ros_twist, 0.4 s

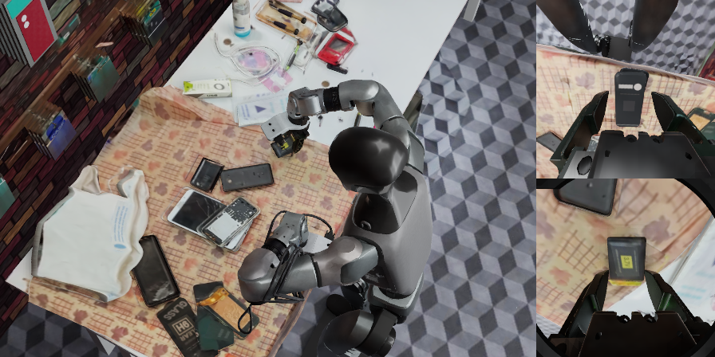R 311 -222 27, 9 10 -99, 79 -61 1, 50. L 134 80 51, -14 -1 -99, -15 99 1, 62. Camera -142 765 1684, 24 -45 -86, -88 -47 0

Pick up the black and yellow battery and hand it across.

right_twist: {linear: {x: -0.008, y: 0.005, z: -0.015}, angular: {x: -0.01, y: -0.01, z: -0.58}}
right_gripper: {position: 0.037}
left_twist: {linear: {x: 0.000, y: 0.000, z: 0.000}, angular: {x: 0.00, y: 0.00, z: 0.00}}
left_gripper: {position: 0.062}
